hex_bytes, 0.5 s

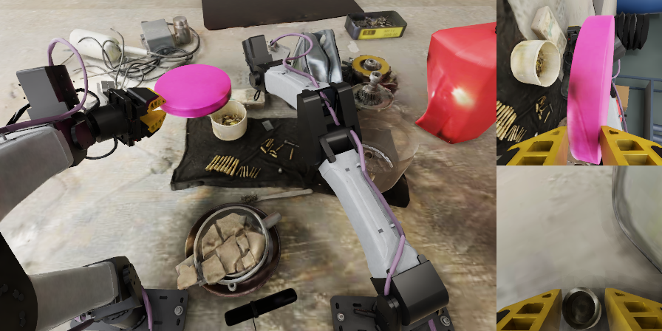R 65 529 747, 24 56 79, 90 18 -40, 32. L -185 360 422, 63 31 71, 20 -95 24, 23. Camera 548, -2 80 60, 100 2 0

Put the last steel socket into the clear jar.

8027FD7FA7F27EC80AFFF800800800800800800FFF
